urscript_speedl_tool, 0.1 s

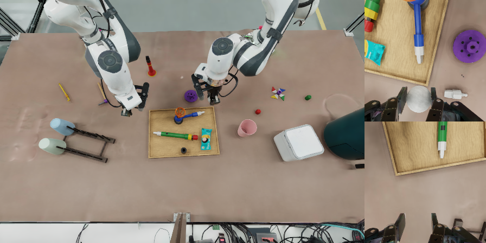R -264 752 337, -14 99 0, -9 -1 -100, 41. L 134 799 411, 4 100 -5, -27 6 96, 37. Camera 933, -2 94 34, 100 2 0

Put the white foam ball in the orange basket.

speedl(in_tool([-0.029, 0.011, 0.037, 0.01, 0.01, 0.06]), a=5) # right
rq_move(135) # right
speedl(in_tool([0.138, -0.014, -0.032, -0.02, 0.15, -0.07]), a=5) # left
rq_move(254) # left
